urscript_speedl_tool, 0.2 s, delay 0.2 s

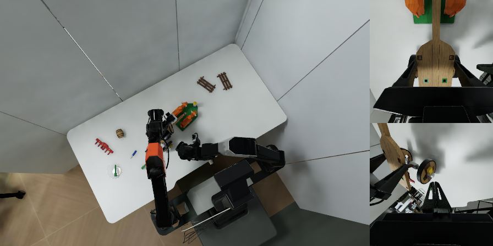R -42 1377 163, -59 78 21, 59 59 -55, 0. L -115 1364 262, 14 98 14, 70 0 -71, 80. Camera 1462, 0 98 22, 100 0 0

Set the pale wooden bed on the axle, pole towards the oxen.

speedl(in_tool([0.000, 0.000, 0.000, 0.00, 0.00, 0.00]), a=5) # right
rq_move(255) # right
speedl(in_tool([0.000, 0.003, 0.002, 0.00, 0.00, 0.00]), a=5) # left
rq_move(149) # left
